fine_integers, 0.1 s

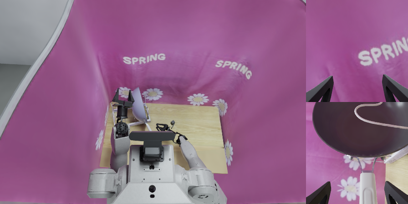R 453 -55 185, 52 85 3, 5 1 -100, 70. L 479 157 638, 94 -4 34, 10 -91 -41, 66. Camera -90 14 1481, 51 -2 -86, -1 -100 2
45264,-5494,18452,-15049,3966,-4636,6964,47869,15660,63782,-15943,3999,-22862,6583

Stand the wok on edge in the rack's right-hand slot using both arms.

done
